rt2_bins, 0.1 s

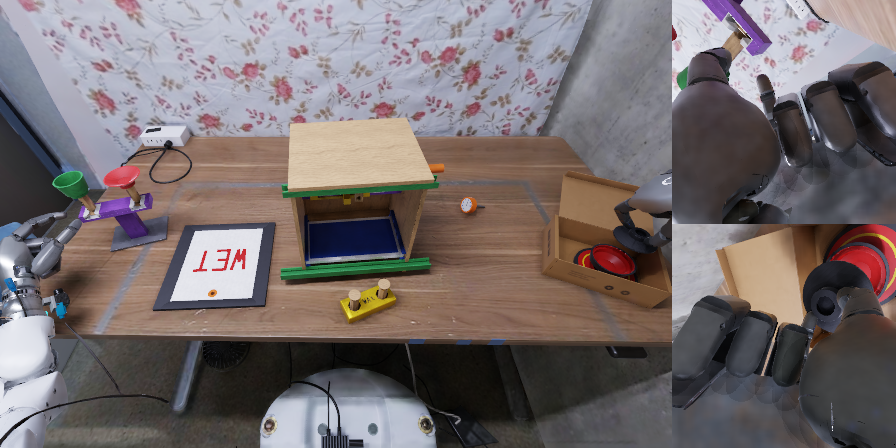R 440 -562 139, 6 -49 -87, -99 -15 2, 28, tips -58 -145 228, -57 -184 231, -20 -142 134, -1 -145 130, 17 -145 120. L 499 600 130, 88 -44 -17, 44 90 0, 33, tips -77 146 216, -78 191 217, -35 150 115, -16 152 116, 7 157 113. Camera 42 28 609, 68 1 -74, 0 -100 -1

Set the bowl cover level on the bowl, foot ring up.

0 129 126 127 127 128 126 255 128 128 128 128 128 128 128 128 128 128 128 128 128 128 128 128 128 128 128 128 128 167 128 128 128 128 128 128 128 128 128 128 128 128 128 128 128
